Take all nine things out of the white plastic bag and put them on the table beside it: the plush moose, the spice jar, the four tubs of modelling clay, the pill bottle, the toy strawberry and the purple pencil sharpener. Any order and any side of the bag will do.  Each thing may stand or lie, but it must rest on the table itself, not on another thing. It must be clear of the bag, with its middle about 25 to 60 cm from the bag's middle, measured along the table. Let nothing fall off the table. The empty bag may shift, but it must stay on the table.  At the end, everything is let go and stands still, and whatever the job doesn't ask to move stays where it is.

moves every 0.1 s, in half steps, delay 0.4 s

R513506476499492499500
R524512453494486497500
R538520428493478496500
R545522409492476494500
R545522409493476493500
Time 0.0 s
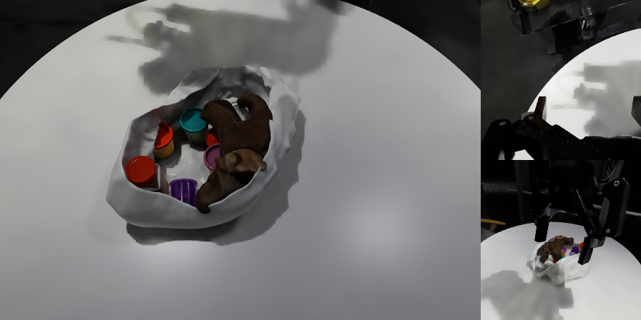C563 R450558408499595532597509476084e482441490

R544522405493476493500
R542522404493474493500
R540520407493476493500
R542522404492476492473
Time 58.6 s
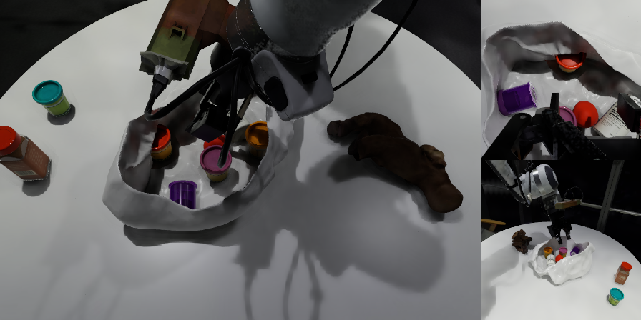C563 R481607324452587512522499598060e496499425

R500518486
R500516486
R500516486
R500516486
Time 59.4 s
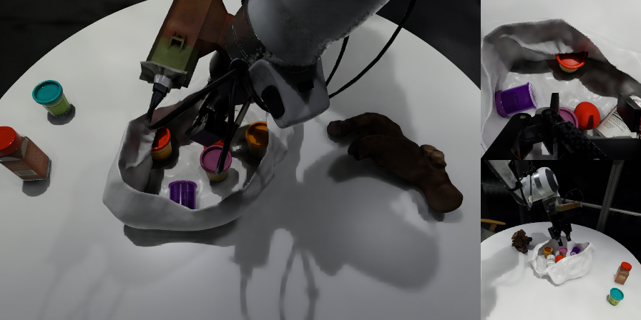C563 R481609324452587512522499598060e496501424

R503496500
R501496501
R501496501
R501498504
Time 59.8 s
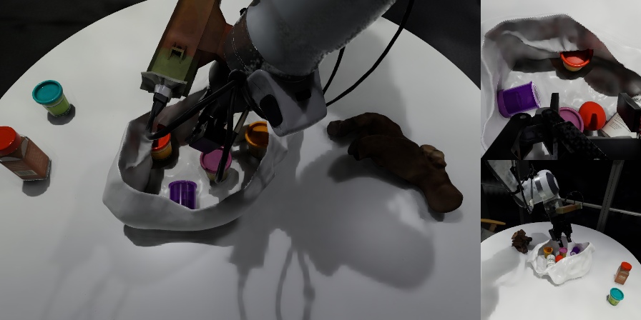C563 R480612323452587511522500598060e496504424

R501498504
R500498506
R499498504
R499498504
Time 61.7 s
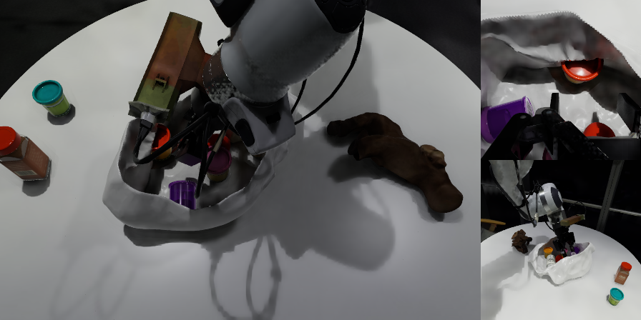C563 R473625325451586512521499598060e494510422

R480524494
R482520496
R480516497
R479514499
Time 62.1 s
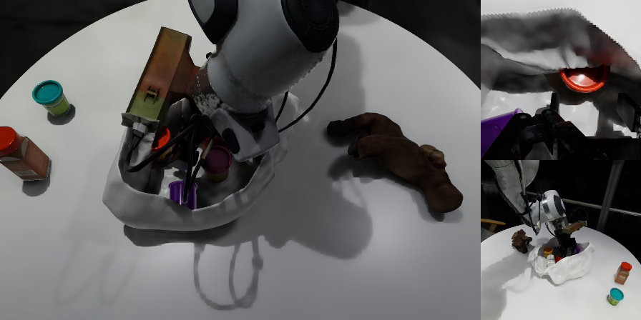C563 R469631326451586512521498598060e493513422

R480514500
R479512501
R479510501
R482508501
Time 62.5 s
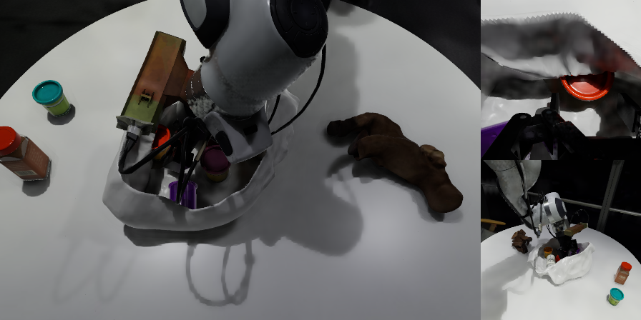C563 R467632326451586512521499598060e492514421

R487506501
R492506500
R494504500
R496504499
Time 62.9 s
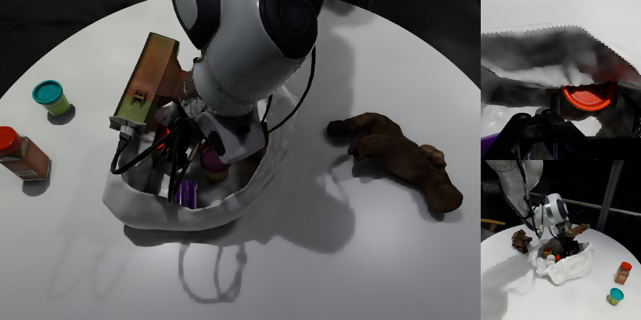C563 R465633326451586511521499598060e491514421

R496504499
R496504501
hold
hold
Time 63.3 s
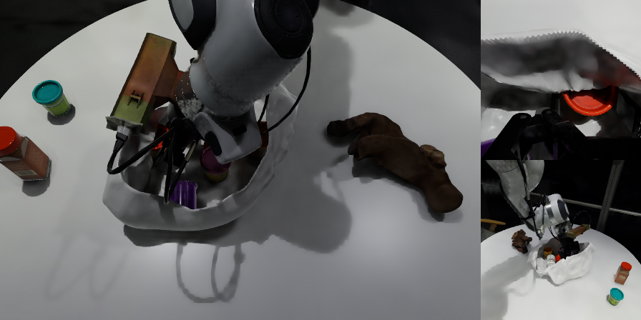C563 R464633326451586511520499598060e491514421

R503498503
R504496501
R504496501
R504496501
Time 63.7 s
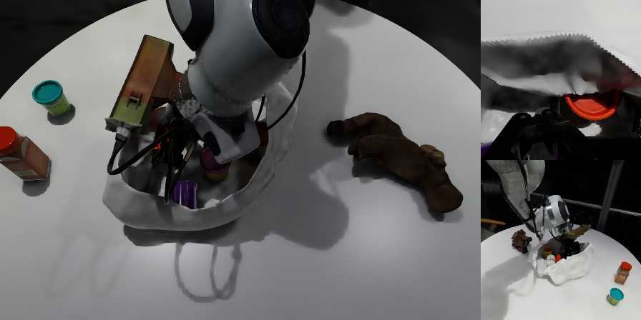C563 R463634326450586510519500598060e490514421

hold
hold
hold
hold
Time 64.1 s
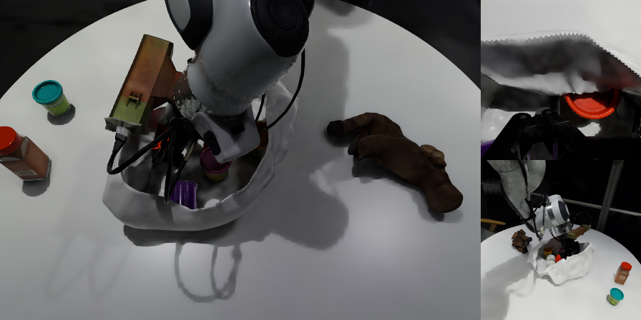C563 R463634326451587510519500598060e490513421

hold
hold
R499500499500498500460
R499500499500498500460
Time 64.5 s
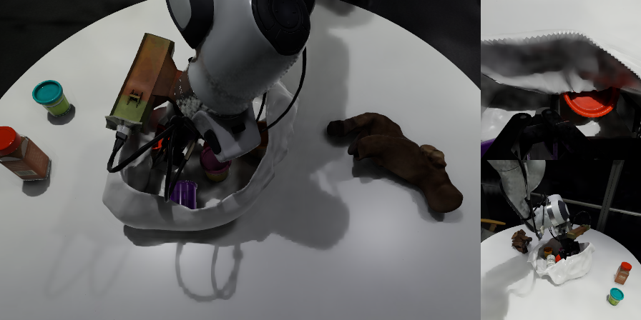C563 R464634326451587510519500598060e490513421

R499500499500498500460
R500500500500498500460
R500502500500500500460
R500502500500500500460
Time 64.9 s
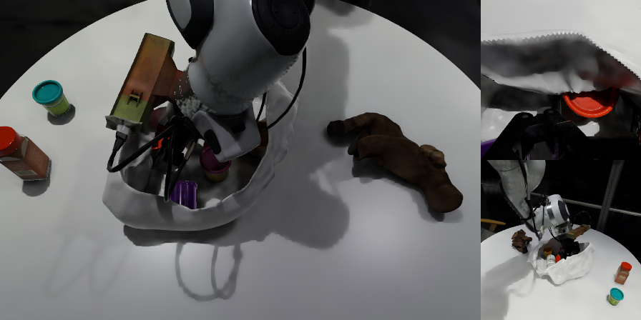C563 R464634326451587510519500598053e490513421

R500502500500500500460
hold
hold
hold
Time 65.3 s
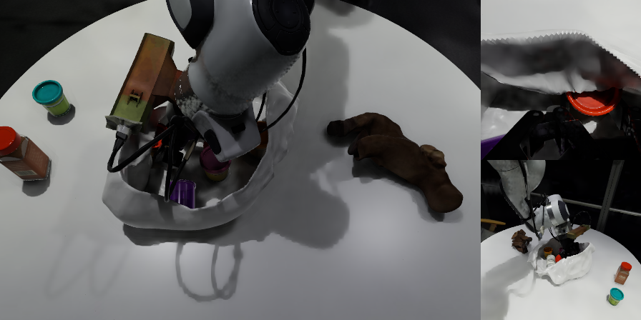C563 R463634326451586510519500598042e490513421

hold
R516500501
R531498503
R554494503
R575492504
R566470507
R549450510
R524424510
R507404510
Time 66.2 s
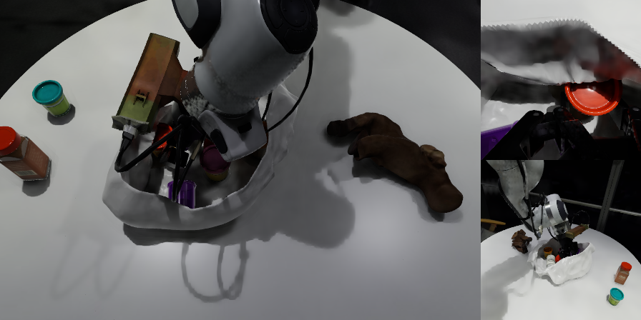C563 R467634326451587509518500598042e491513422

R501394510
R503392514
R506394517
R507396518506500500490
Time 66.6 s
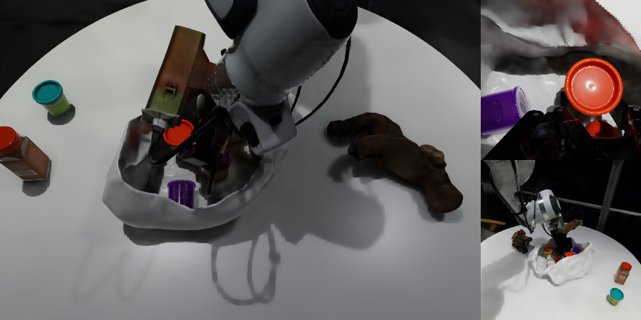C563 R474629325451587507517501598042e494509422

R501400521506500500490
R496400524507500499490
R477412537507500499490
R463422548507500499490
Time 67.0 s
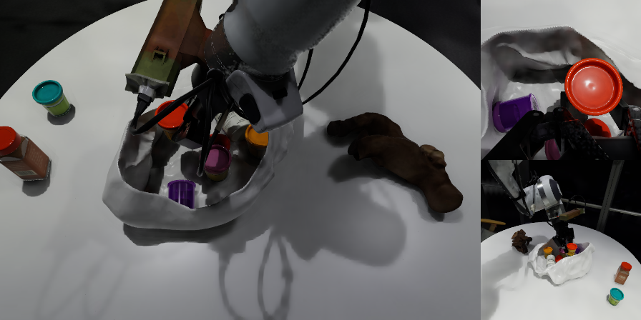C563 R474614324451587507519503598042e494500424

R467448544507500499490
R476468535507500499490
R490482521
R499492513
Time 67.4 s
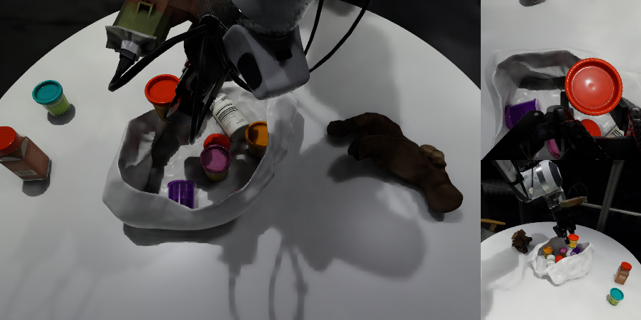C563 R473601326450586507519503598042e494490428

R500494506
R501492501
R501492499
R501492499
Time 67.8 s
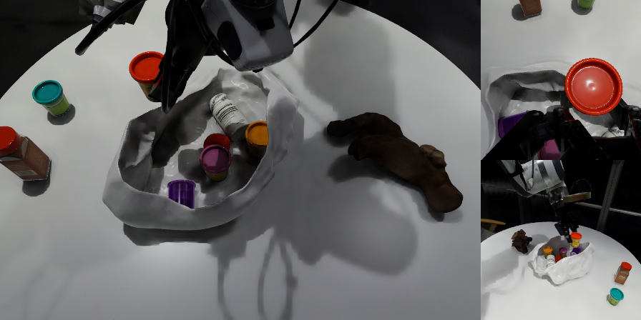C563 R469597330450586509519501598042e492484430

R501494501
hold
hold
hold
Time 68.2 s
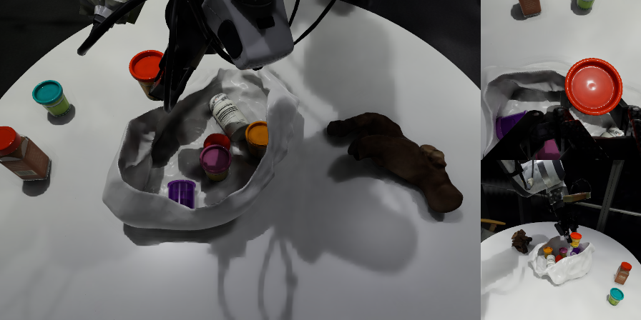C563 R469597330450586509518500598042e492484430

hold
hold
hold
hold
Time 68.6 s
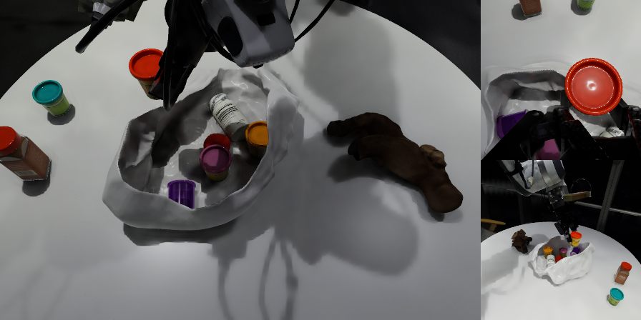C563 R470596331451587509518500598042e492484431

hold
R480500517499506501490
R462500535499510501490
R445500555499514501490
R436500566497518500490
R435500571494520497490
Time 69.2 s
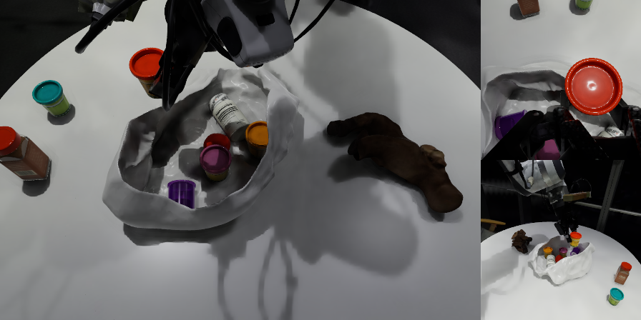C563 R469596331451587510519499598042e492483431

R438500571494520497490
R438500571493520496490
R441502571493518499490
R441504571492518497490
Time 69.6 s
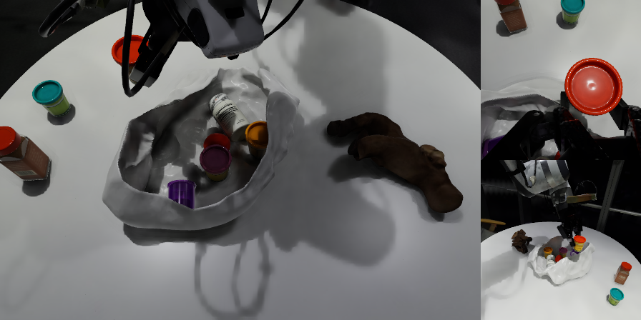C563 R462596338450585515524497597042e490480432

R443504571493518499490
R442510569493520499490
R443512568493520499490
R443522565492520497490
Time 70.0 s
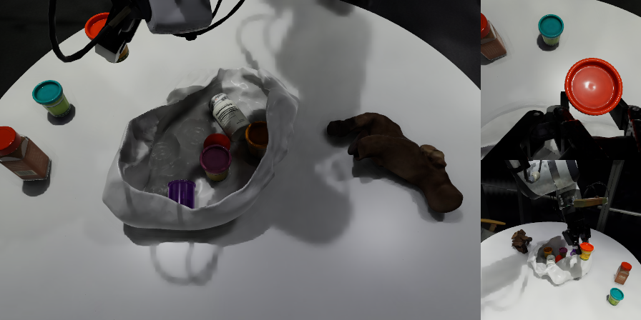C563 R451596348452585520533497594042e486475436

R445530564492518497490
R449542559490518499490
R452552554492518500490
R460564545492518500490
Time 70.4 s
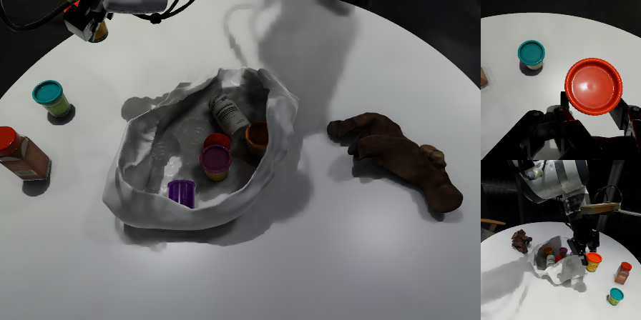C563 R441597359454585524542497591042e483471439

R466574537493518499490
R473588524494518500490
R476598516494520500490
R482606504493520501490
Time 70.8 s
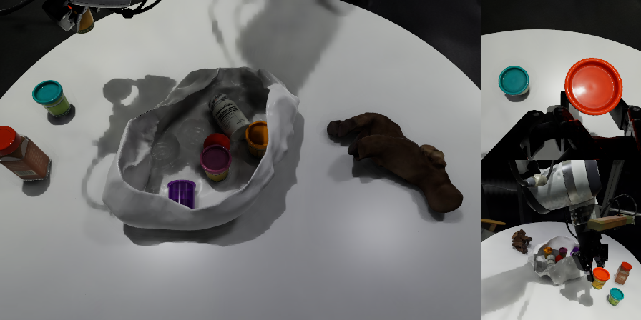C563 R433602368456586528550497587042e479470440

R486604494493518501490
R487584484493514501490
R492574477493510501490
R492562475493510501490
